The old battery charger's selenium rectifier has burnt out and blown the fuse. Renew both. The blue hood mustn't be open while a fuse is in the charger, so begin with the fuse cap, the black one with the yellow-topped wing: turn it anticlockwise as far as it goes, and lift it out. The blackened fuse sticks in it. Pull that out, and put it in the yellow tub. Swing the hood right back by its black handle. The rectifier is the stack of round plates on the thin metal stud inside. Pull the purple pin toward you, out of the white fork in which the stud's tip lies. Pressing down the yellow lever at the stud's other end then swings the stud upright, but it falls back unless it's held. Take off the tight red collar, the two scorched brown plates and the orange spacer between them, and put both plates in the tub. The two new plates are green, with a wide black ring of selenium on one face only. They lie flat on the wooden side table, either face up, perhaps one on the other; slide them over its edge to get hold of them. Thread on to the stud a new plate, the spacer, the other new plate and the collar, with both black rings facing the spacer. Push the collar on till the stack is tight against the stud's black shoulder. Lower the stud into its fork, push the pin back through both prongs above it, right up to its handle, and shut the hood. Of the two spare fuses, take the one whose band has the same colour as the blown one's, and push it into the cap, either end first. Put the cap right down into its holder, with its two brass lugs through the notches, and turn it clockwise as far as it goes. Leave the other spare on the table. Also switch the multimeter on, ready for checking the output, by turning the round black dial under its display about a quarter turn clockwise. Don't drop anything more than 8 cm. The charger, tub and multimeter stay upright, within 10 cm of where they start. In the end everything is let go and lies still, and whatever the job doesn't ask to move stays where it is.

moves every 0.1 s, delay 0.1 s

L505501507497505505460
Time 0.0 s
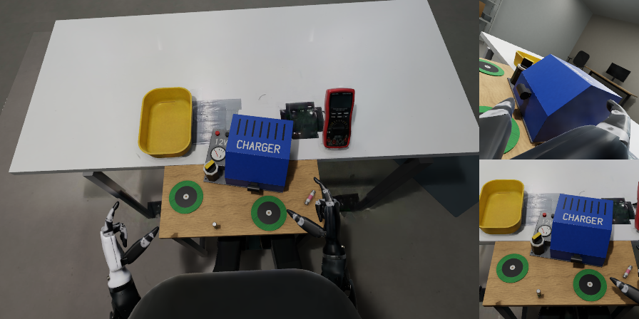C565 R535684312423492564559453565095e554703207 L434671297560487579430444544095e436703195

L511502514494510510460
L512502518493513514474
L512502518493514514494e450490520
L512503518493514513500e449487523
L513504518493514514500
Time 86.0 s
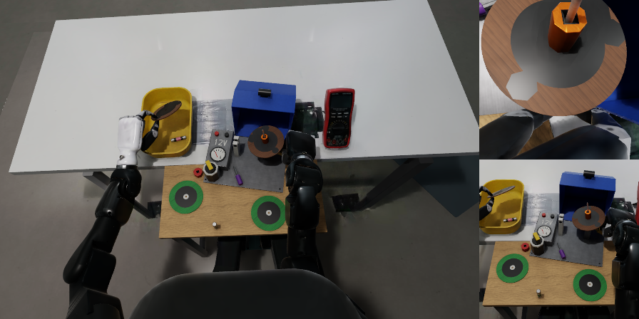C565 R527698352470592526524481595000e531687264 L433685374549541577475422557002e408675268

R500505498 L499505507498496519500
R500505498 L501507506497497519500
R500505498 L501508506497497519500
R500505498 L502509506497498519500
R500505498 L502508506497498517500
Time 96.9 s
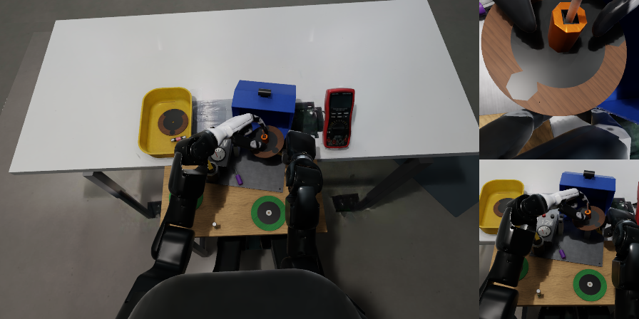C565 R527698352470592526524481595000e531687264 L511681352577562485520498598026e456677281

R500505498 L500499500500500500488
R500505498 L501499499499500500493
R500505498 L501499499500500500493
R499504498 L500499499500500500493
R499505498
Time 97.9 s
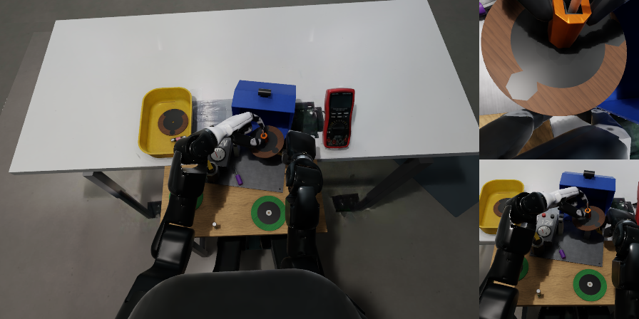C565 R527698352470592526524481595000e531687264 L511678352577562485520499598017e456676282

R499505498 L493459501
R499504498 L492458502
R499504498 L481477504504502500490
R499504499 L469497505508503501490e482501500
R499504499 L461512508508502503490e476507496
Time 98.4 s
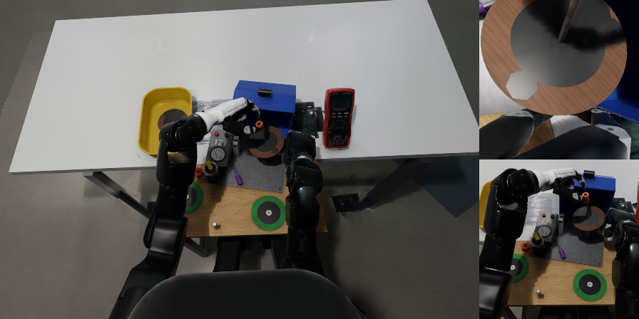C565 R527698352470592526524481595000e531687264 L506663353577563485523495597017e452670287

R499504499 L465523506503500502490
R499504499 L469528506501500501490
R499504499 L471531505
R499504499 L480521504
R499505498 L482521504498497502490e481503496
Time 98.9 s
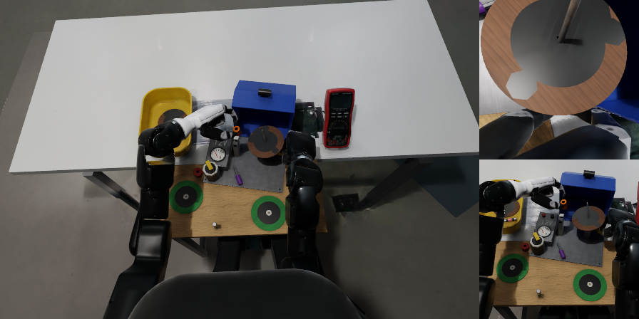C565 R527698352470592526524481595000e531687264 L491674355574566486526491596017e443673284

R499505499 L482525506497497504490e480500497
R499504499 L475533507494496507490
R499504499 L482524505495496504490
R499504499 L492521503499498504490
R499504499 L497523503501498505490
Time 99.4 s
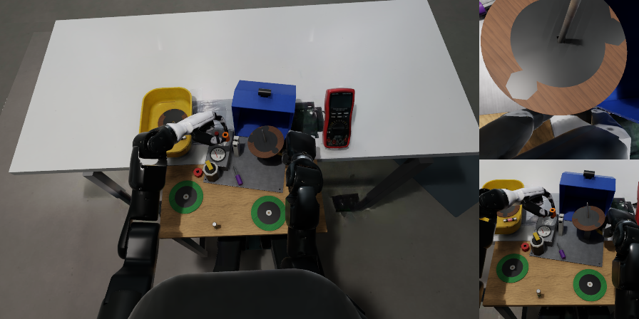C565 R527698352470592526524481595000e531687264 L484684357571569485522498597017e437674283

R499505499 L497526502500498505490
R499504499 L498522502500499503490
R499504499 L498517502500499502490
R499504499 L499514502500499502490
R499504499 L500510501
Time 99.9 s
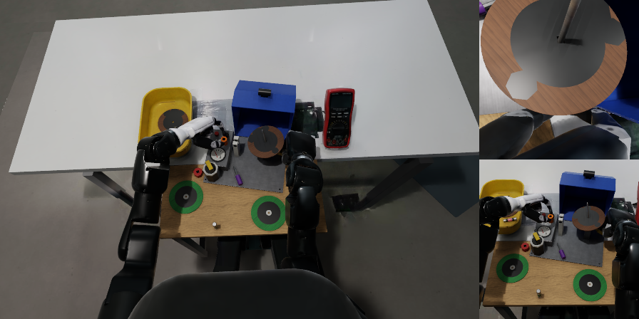C565 R527698352470592526524481595000e531687264 L482693358566574487520499598017e437675282

R499504499 L500509501
R499504499 L500509501
R499504499 L499510501
R499504499 L499510500
R499504499 L499508500
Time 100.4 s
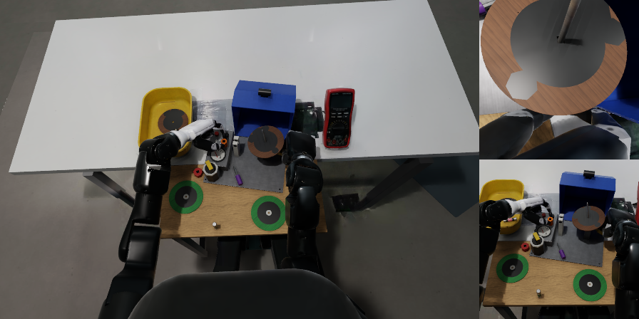C565 R527698352470592526524481595000e531687264 L481696358566574487520499598017e437676281

R499504499 L500505500
R499504499 L500503501
R499504499 L500503501
R499504499 L500503501
R499504499 L500502501
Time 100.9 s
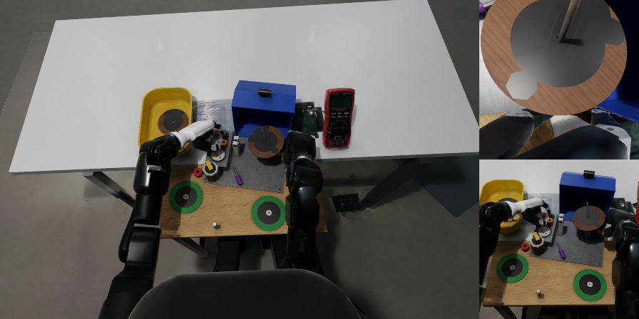C565 R527698352470592526524481595000e531687264 L481698358566574487520499598017e437676281

R499504499 L500501500
R499505498
R499504499
R499504499
R499504499
R499504499
R499504499
R499504499
R499504499 L500501500500500501528
R499504499 L500500500500500501528
R499504498 L500500500500500500518
R499504499 L501499500500500500505
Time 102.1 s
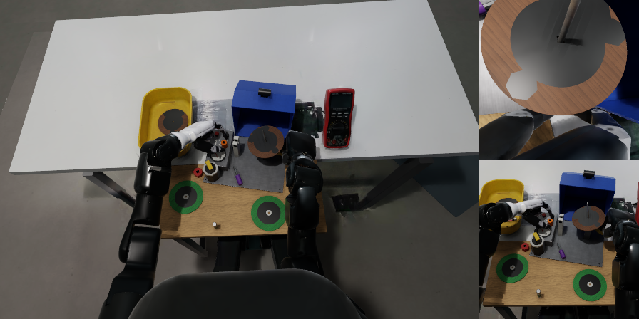C565 R527698352470592526524481595000e531687264 L481698358565575487520499598033e437676281

R499504499
R499504499
R499504499
R499504499
R499504499
R499504499 L492488501501500498500
R499504499 L484477502502500496500
R499504499 L483476500506500490500
R499504499 L483481498510500486500
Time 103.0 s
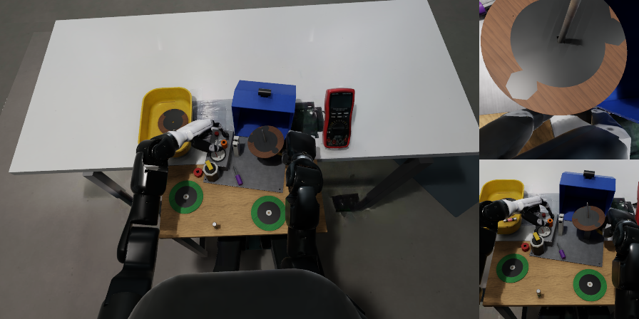C565 R527698352470592526524481595000e531687264 L479693358569572488521496598033e435677280

R499504499 L486487493509502483500
R499504499 L486490490506502482500
R499504499 L485487490504502481500
R499504499 L486486489502502481500e487506490
R499504499 L487486487500502481500e488506490
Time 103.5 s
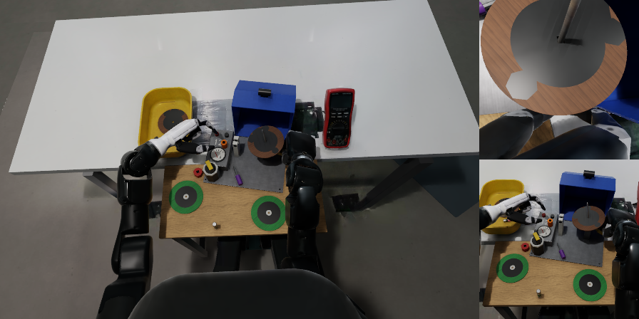C565 R527698352470592526524481595000e531687264 L475684354588548492521477595033e431681275

R499504499 L487488485498502482500
R499504499 L491489482495502481500
R499504499 L493488481493501481500
R499504499 L494488480491500482500
R499504499 L496489479490499483500
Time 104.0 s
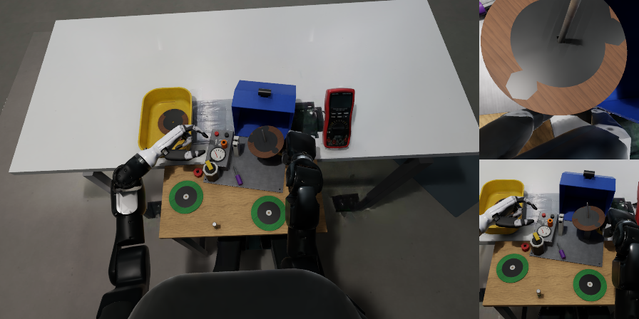C565 R527698352470592526524481595000e531687264 L471677346598516488516477596033e429686269

R499504499 L496491478488498484500
R499504499 L497493477487497485500
R499504499 L498494477487495486500
R499504499 L499495478486494487500e506520467
R499504499 L500496479485494488500e506518467
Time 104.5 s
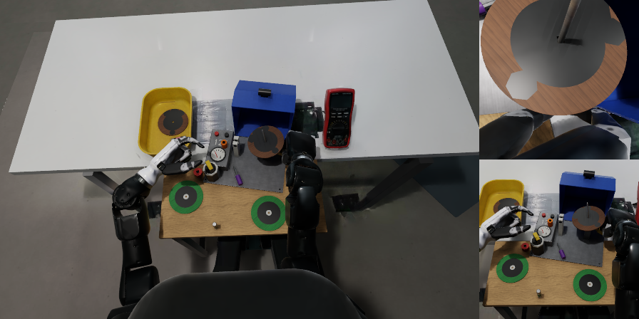C565 R527698352470592526524481595000e531687264 L470672336599487493506496600033e432695257

R499504499 L501499479485494490500
R499504499 L502500480485493489500
R499504499 L502500482485492489500
R499504499 L503514481482494497500
R499504499 L505514482482494496500e454487479
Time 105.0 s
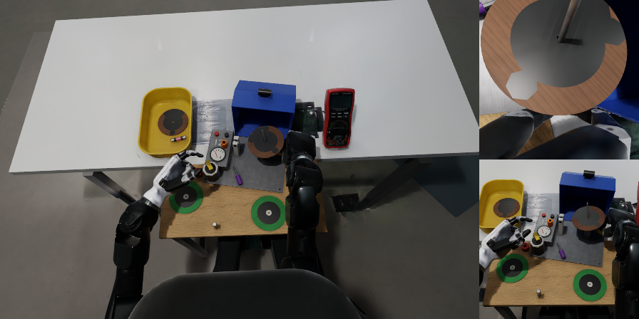C565 R527698352470592526524481595000e531687264 L471668328593465512496522597034e422699242

R499504499 L509508483484495494500
R499504499 L510507485484495494500
R499504499 L510504490483495493500e488494497
R499504499 L511503492483495493500
R499504499 L512503495484496493500
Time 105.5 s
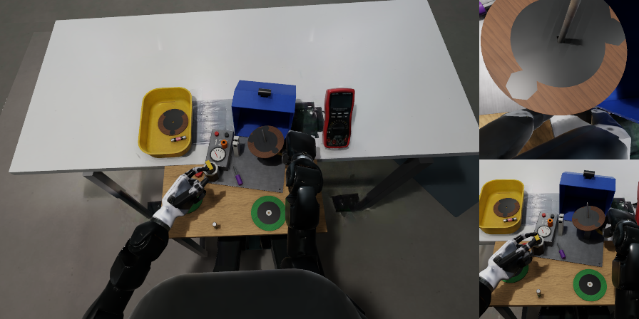C565 R527698352470592526524481595000e531687264 L475672321586460533491552585034e411695236

R499504499 L514502496484496492500e506501508
R499504499 L518503500483497492500
R499504499 L518503504484498491500
R499504499 L518504509484499491500e509497523
R499504499 L518507512483500492500e504492527
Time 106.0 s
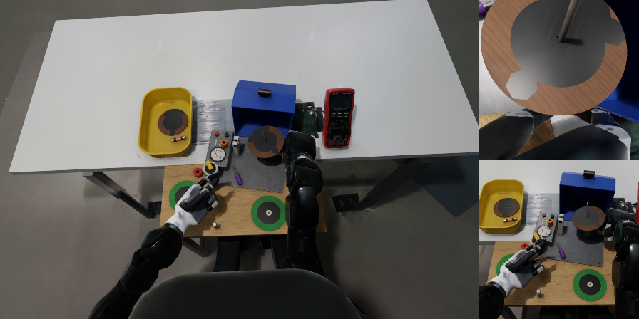C565 R527698352470592526524481595000e531687264 L482675321577462551496577564034e415696240

R499504499 L518508516483501493500
R499505499 L517508519483500493500
R499504499 L518507521483501492500e507488533
R499504499 L519507522483502492500e502483535
R499504499 L516508524483502493500
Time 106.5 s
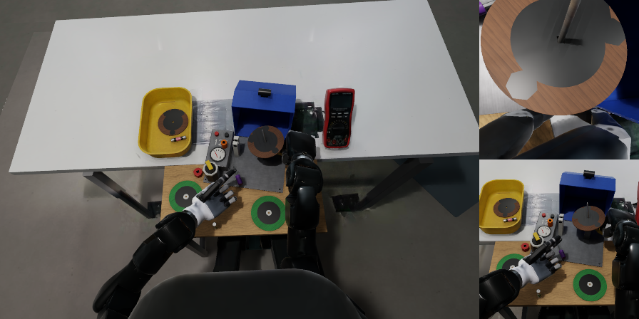C565 R527698352470592526524481595000e531687264 L492680327573468560511593536034e419693252

R499504499 L513508523484501494500
R499504499 L508505517490500496500e499484523
R499504499 L508503514491501497500e494481523
R499504499 L506504513491501498500
R499504499 L505502514492500497500
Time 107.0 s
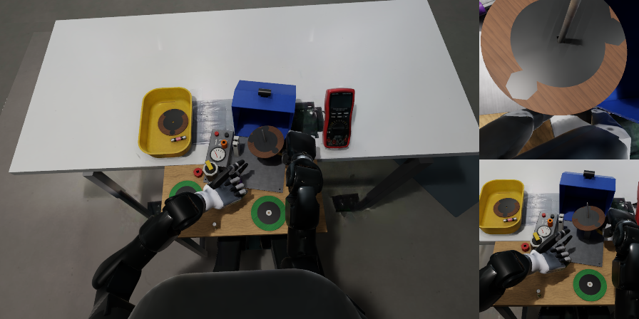C565 R527698352470592526524481595000e531687264 L498683335573476564520597513034e420686264

R499504499 L503501509495500498500e494485514
R499504499 L503502506497500499500e491483514
R499504499 L502501507499500500500
R499504499 L501503508498500500500
R499504499 L504503507497500499500
